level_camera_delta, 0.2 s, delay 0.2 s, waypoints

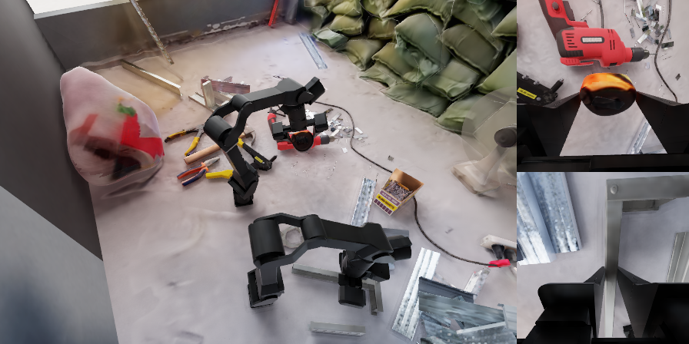R 245 779 227, 0 100 0, -20 0 -98, 14. L 156 686 686, 25 95 17, 97 -25 2, 76. Camera 825, 0 79 61, 100 0 0

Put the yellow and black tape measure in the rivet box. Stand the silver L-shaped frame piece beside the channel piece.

R500500500500499500522 L600500438466460483461
